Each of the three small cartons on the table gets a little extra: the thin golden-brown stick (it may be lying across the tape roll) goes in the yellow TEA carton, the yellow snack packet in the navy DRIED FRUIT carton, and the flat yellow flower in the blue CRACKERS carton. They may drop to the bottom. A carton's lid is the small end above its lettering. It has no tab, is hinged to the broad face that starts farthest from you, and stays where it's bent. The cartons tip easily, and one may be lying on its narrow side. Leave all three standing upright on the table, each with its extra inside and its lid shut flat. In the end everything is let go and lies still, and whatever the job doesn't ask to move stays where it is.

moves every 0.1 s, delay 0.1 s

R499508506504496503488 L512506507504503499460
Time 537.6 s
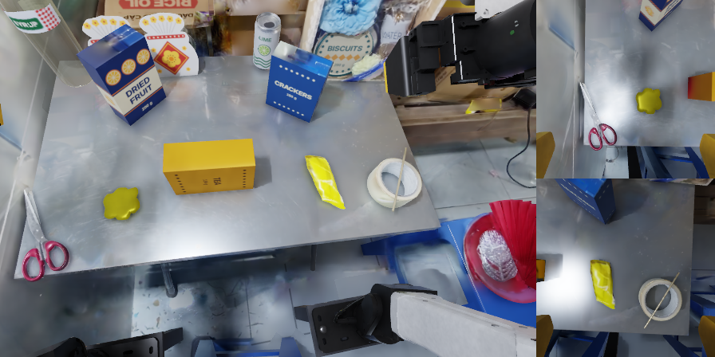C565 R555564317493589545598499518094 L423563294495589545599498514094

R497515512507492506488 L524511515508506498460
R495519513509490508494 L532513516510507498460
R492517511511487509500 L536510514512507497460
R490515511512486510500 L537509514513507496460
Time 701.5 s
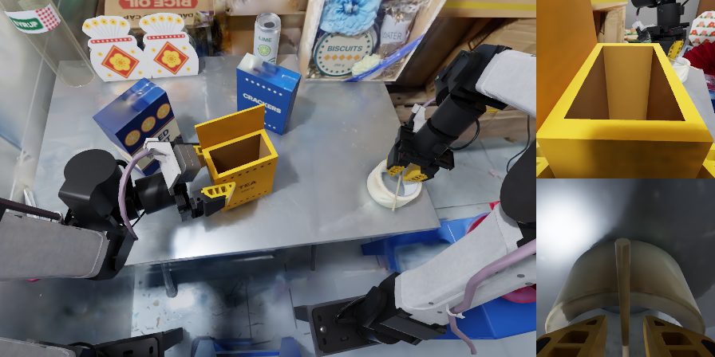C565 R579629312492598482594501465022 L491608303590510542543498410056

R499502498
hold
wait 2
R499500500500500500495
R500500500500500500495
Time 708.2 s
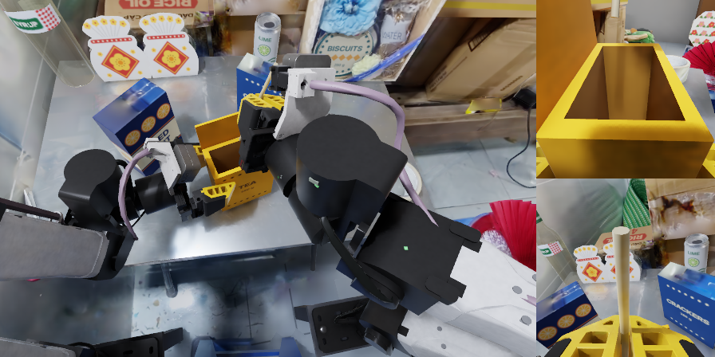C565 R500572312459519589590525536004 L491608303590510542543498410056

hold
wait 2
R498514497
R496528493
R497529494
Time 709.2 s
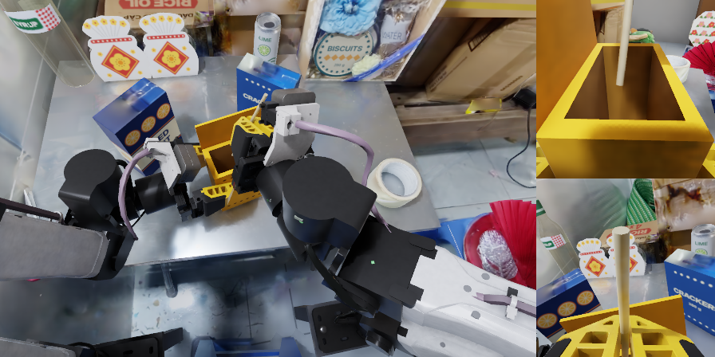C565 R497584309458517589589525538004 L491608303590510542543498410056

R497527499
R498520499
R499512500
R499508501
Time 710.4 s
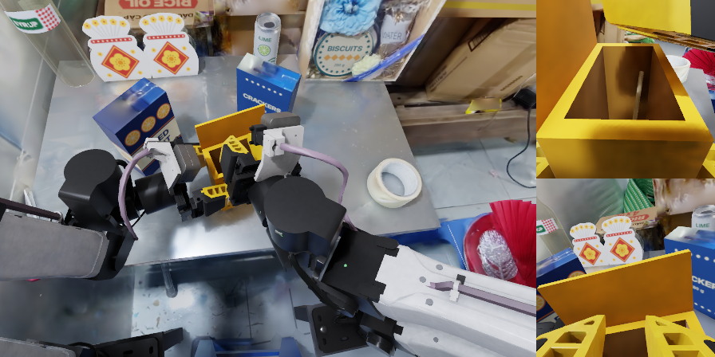C565 R496591309459519589590524536024 L491608303590510542543498410056

R500477500503500506500
R499453500507500511500
R499449501505500508500
R497454502501499502500
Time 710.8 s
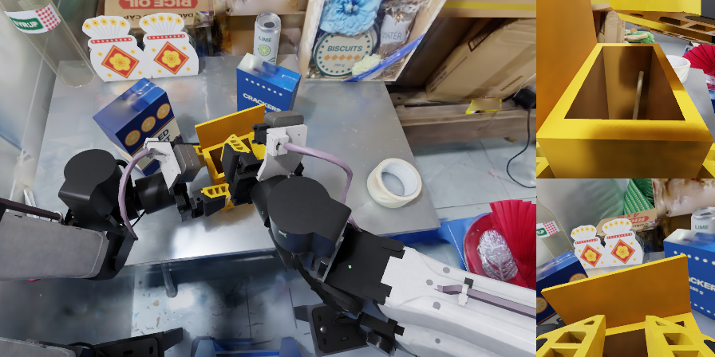C565 R496586309459517590589526536024 L491608303590510542543498410056

R497464502498499497500
R497466502497499497500
R496461504494498496500
R496458506491497494500
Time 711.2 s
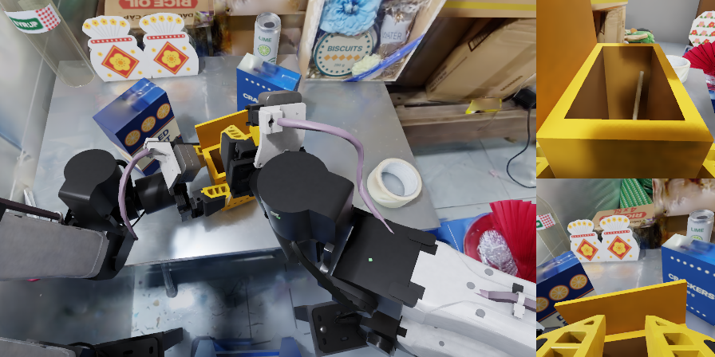C565 R496583308462531587592516535024 L491608303590510542543498410056

R493457510489496494500
R491464514487496493500
R487476517486495492500
R485482518486494492500
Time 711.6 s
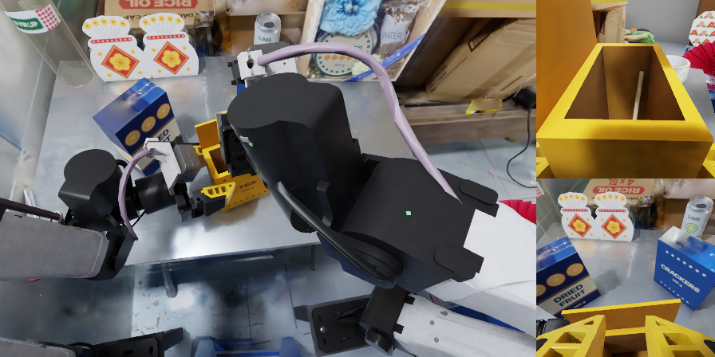C565 R496577311466552578593507536024 L491608303590510542543498410056

R486489517487494493500
R487492515490494494500
R489493513492494495500
R492493511495495497495
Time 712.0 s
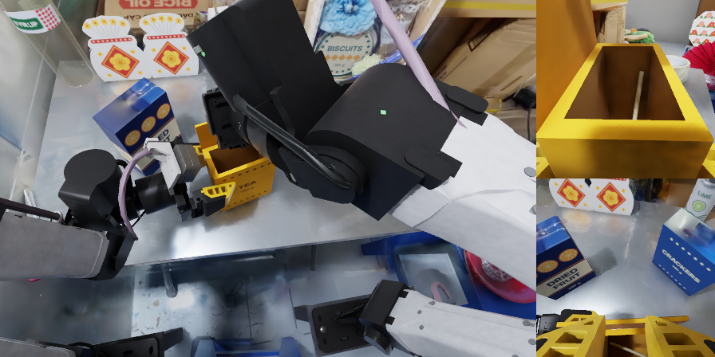C565 R493579315471569566592502538024 L491608303590510542543498410056

R493492509497496498495
R495493508498497498500
R495493509498498498500
R497494509498498498500
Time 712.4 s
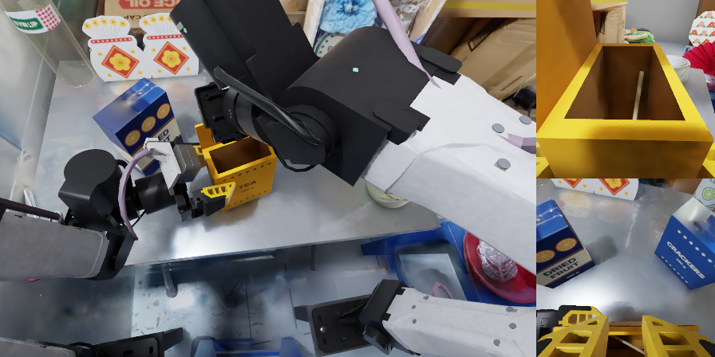C565 R492582316473575561591500541020 L491608303590510542543498410056

R497493509
R497490508
R498488507
R498487507
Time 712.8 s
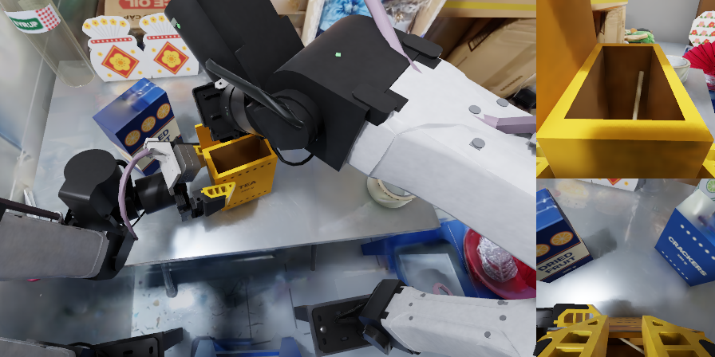C565 R491583316474577558591499542020 L491608303590510542543498410056

R498486507
R498486507
R498486507
R499490505
R499495503
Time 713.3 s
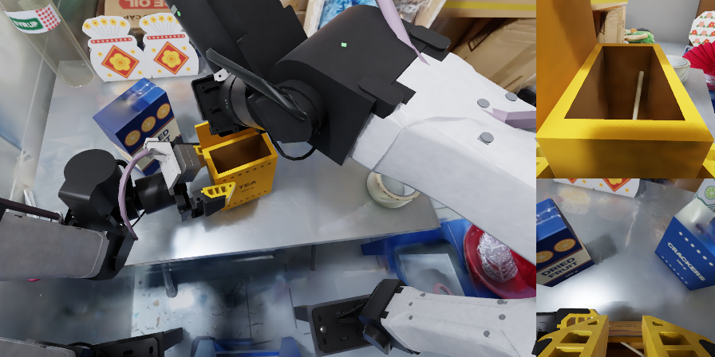C565 R491580318473575560591500542020 L491608303590510542543498410056

R500498501
hold
hold
hold
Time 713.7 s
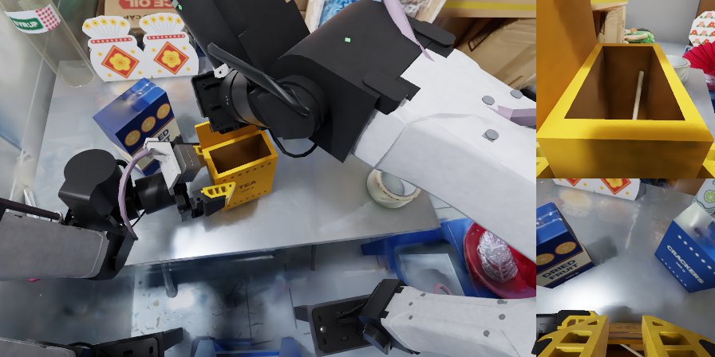C565 R491580318472575560591500542020 L491608303590510542543498410056

R499512501
R499525502
R503530498
R508530492496500496500
R510519483497500497500
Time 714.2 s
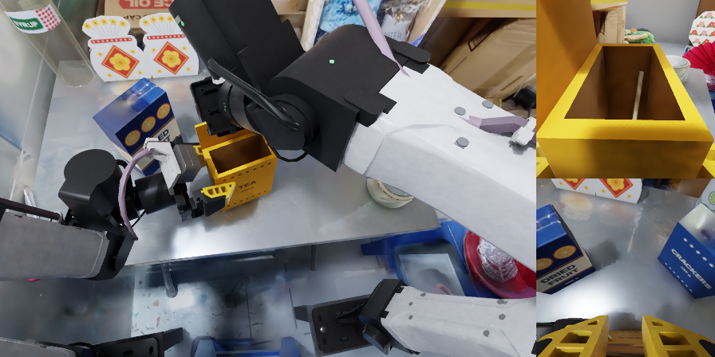C565 R490585319471574560591501542020 L491608303590510542543498410056

R513513476
R516513471
R516518468
R513525472
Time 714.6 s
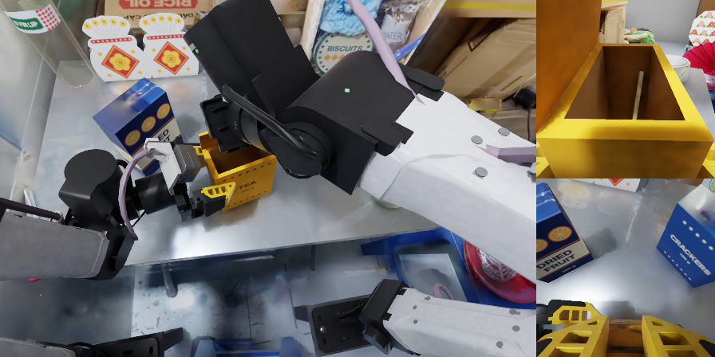C565 R494587313471575560590501543020 L491608303590510542543497410056

R511528479
R508523486
R508520488
R506517489
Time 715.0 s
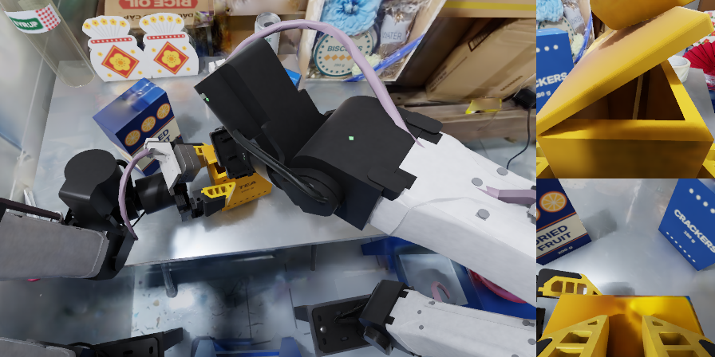C565 R495593309472576559590500543020 L491608303590510542543497410056

R506517489
R506516490
R506513491
R506514492
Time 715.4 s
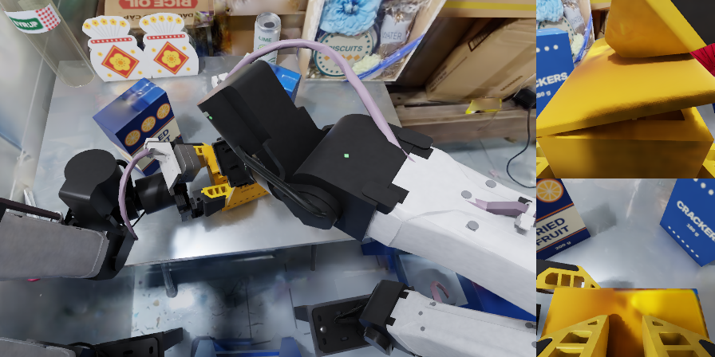C565 R496596308472576559591501542020 L491608303590510542543497410056

R505514492
R505516492
R505513492
R505511493
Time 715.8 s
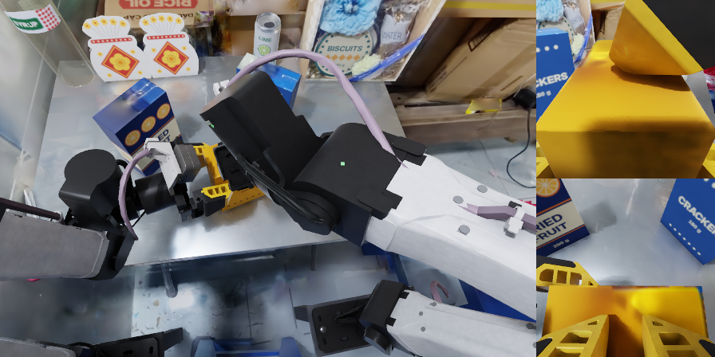C565 R496598308472575560591501542020 L491608304590510543543497410056

R505511492
R505511492
R505511492
R505511492
R505511493
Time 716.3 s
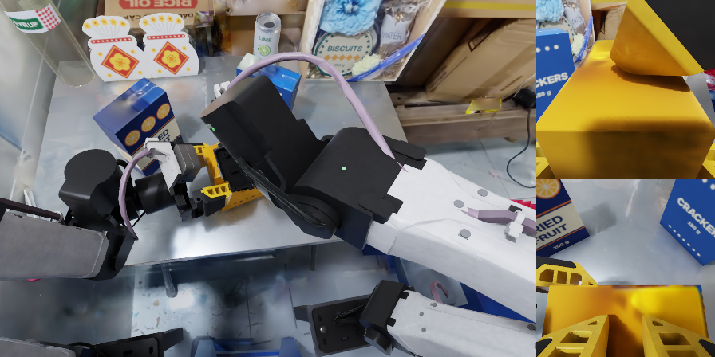C565 R496598307471574561591501542020 L491608303590510542543497410056

R504511494
R504511496498500498500
R503510496497500498500
R503510496497500497500
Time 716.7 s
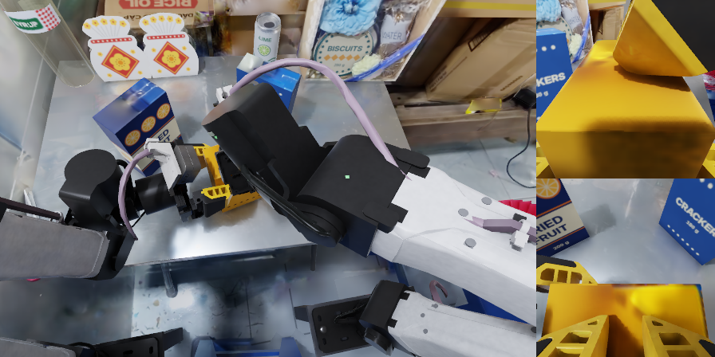C565 R496598307471573562591501541020 L492608303590510542542497409056

R503510497497500497500
R502509497498499498500
R502494497500499501500 L500501501
R502479497503499505500 L500502501
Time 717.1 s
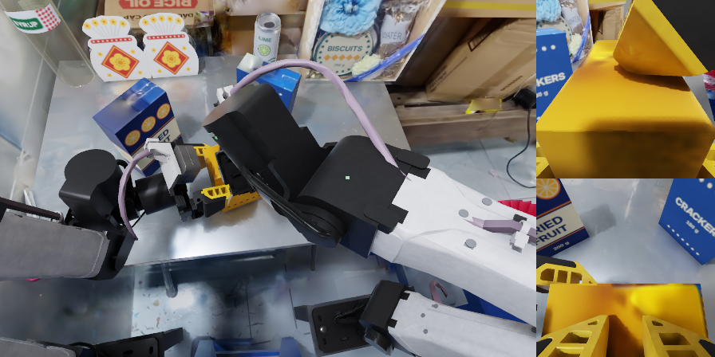C565 R496598307471573562591501541020 L492608303590510542542497409056

R501464498505499508500 L499504501
R498466500506499508500 L499504500
R505460505503501507540 L500508499
R515453509501503504540 L500508498497501501490
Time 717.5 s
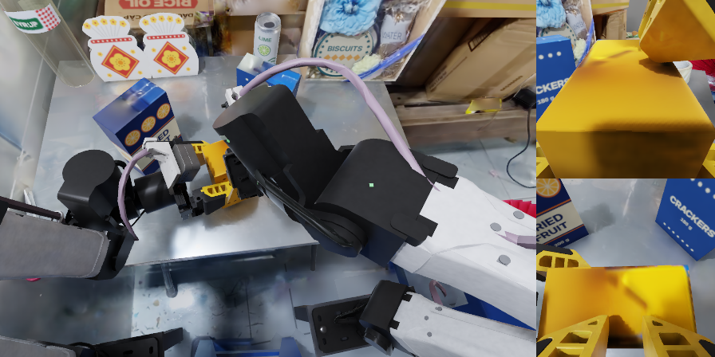C565 R500596304472574561591501541040 L491607304590508543543500410056

R515446512501503506540 L500508498497501501490
R520444516503504507535 L500507498497501501536
R526451515502503505523 L500507498497501500536
R526457514502502504507 L500507498497501500521
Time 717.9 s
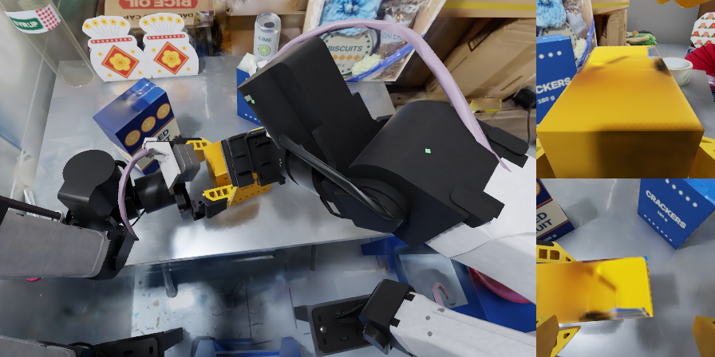C565 R509588306478579557594501534093 L491607304590508543544500410090

R527459515503501504500 L500507498497501500500
R530461514502501504500 L500505498
R529463513503500503500 L500503498
R529463513504499503500 L496502496
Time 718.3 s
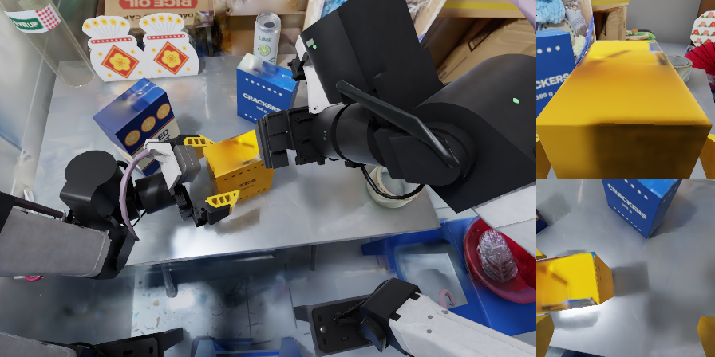C565 R522584309484583553596501527093 L491608304590509543543499410090

R531464513503499502500 L491501494
R530465513504499502500 L489501493
R515469512506497502500 L481501486
R502475509506495502500 L474501479
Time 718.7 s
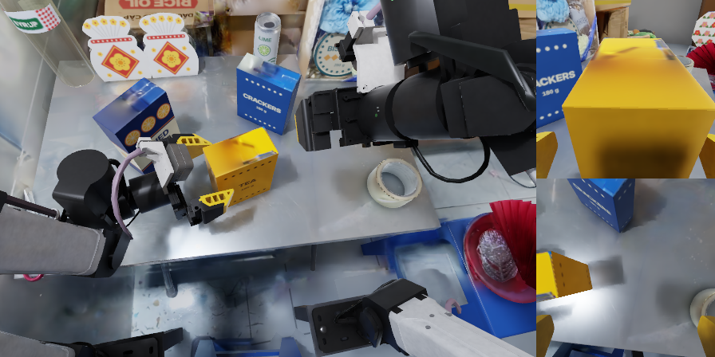C565 R532579310486585550597502523093 L487609304589509544544497410090

R497478507506495502500 L470495475496497503500
R498478508507497503500 L472488473493493506500
R499478509507498503500 L474478476496489508500
R500478508507499503500 L473474482499487509500
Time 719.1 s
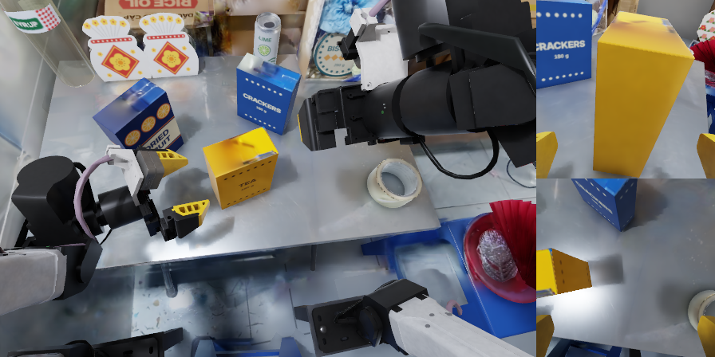C565 R532579310484585550596502526093 L477607297585520549552483416090

R500482507506499502500 L471478489498485510500
R499489504504499501500 L469477496497484512500
R499493503503500501500 L468469505499483513500
R500496502 L467465509499483514500
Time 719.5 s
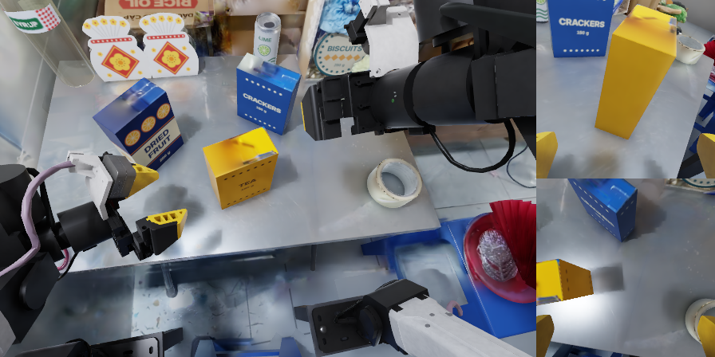C565 R532575312483583553596502528093 L468603291574535557566475429090

R500497501 L466465510497483514500
L466466511495483514500
L468467511496484513500
L471470511496486512500
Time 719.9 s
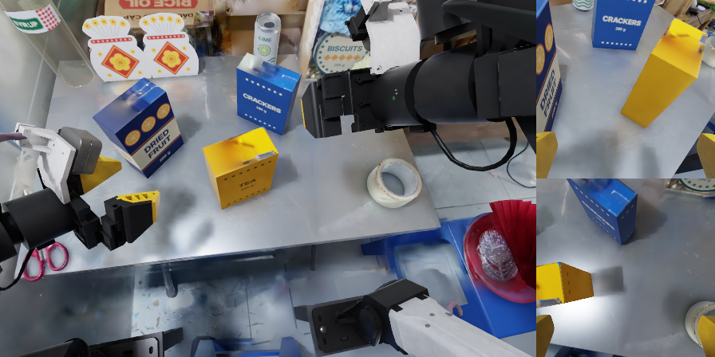C565 R532574312482582554596503528093 L458593293559549564580475445090

L475476509496487510500
L483485507498491508500
L486488505498492507500
L487489503496493505500
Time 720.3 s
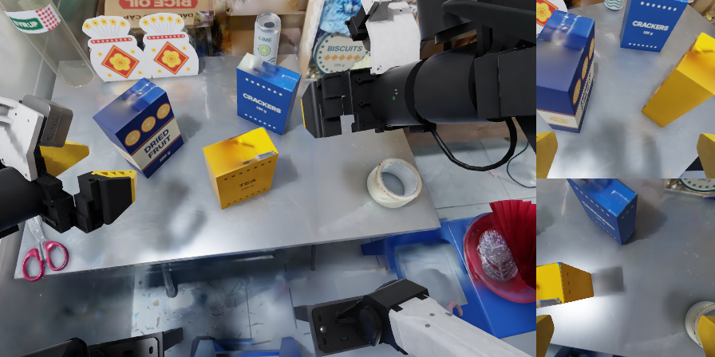C565 R532574312482582554596503528093 L453587295549556567586479454090

L487487504497493504500
L488487504498494504500
L490489503498494504500
L491489502498494503500
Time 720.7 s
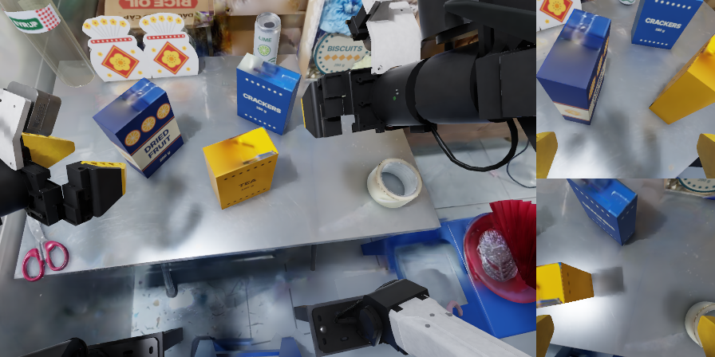C565 R532574312482582554596503528093 L450585296544561566589480459090

L491489502498494503500
L491490502498495503500
L493492502499496502500
L495494501500497501500
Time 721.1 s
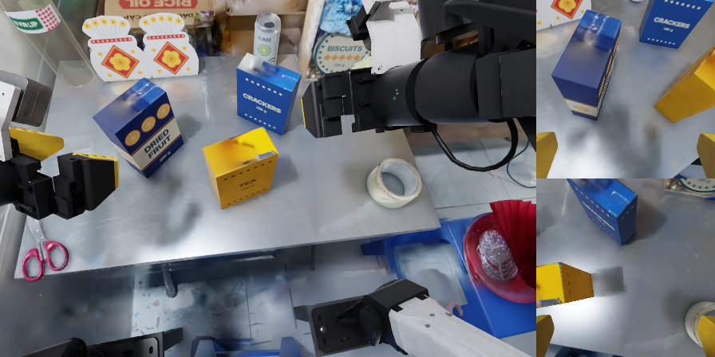C565 R532574312482582554596503528093 L448583297540563566591481463090

L497495500
L498495500
L498495500
L498495500
L498495500
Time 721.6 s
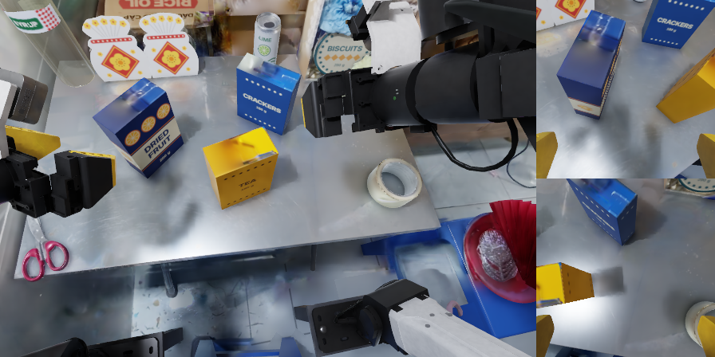C565 R532574312482582554596503527093 L447582297539563567591481464090

L499497500
hold
hold
hold
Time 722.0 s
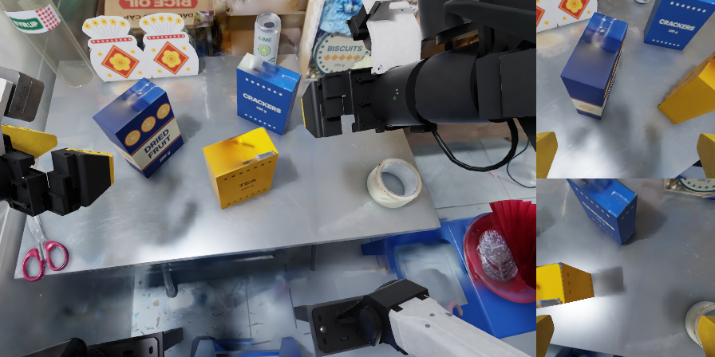C565 R532574312482582554596503527093 L447582297538563567592481465090

hold
hold
hold
hold
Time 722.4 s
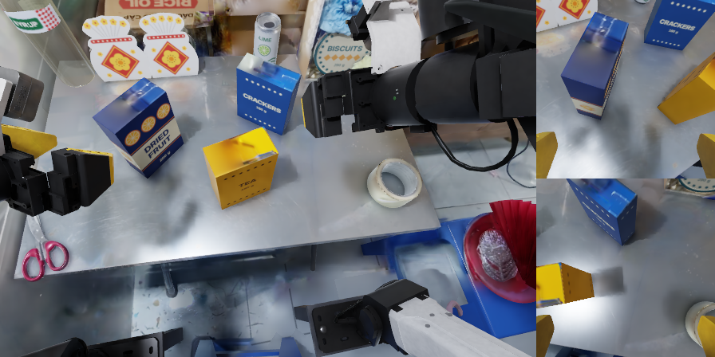C565 R532574312482582554596503527093 L447582297538563567592481465090

hold
hold
hold
hold
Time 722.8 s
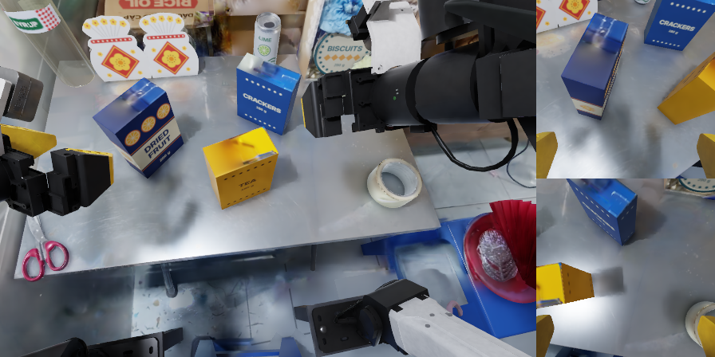C565 R532574312482582554596503527093 L447582297538563567592482465090

hold
hold
hold
hold
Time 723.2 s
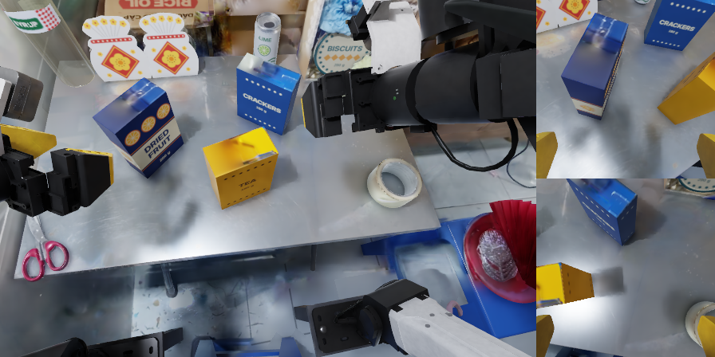C565 R532574312482582554596503527093 L447581297538563567592482465090

done
